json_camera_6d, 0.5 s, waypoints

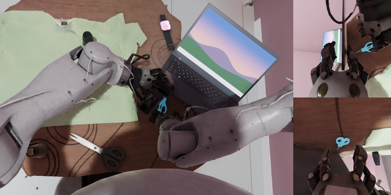R 57 51 804, -11 -29 95, -99 -5 -13, 75. L 71 -29 701, 87 24 44, -48 64 59, 33. Camera 831, 18 -19 -96
{"right": {"position": [0.057, 0.051, 0.804], "rotation": [-0.088, 0.956, 0.281, -0.990, -0.053, -0.129], "gripper": 0.075}, "left": {"position": [0.071, -0.029, 0.701], "rotation": [0.136, 0.725, -0.675, -0.481, 0.644, 0.595], "gripper": 0.033}}

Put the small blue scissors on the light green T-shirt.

{"right": {"position": [0.052, 0.040, 0.835], "rotation": [-0.072, 0.956, 0.284, -0.991, -0.035, -0.132], "gripper": 0.075}, "left": {"position": [0.071, -0.029, 0.701], "rotation": [0.136, 0.725, -0.675, -0.481, 0.644, 0.595], "gripper": 0.032}}
